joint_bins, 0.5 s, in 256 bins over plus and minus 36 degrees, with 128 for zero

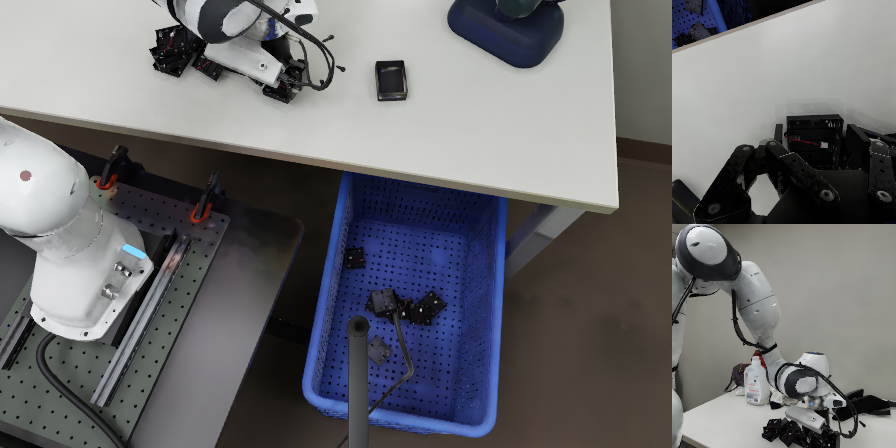R joints -9 9 -14 -148 3 157 -16, 408 -183 41, -1 -1 -100, 18 98 -1, 68. Camera -152 -481 831, 37 12 -92, 30 -95 0

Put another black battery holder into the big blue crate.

127 131 129 128 130 131 127 195
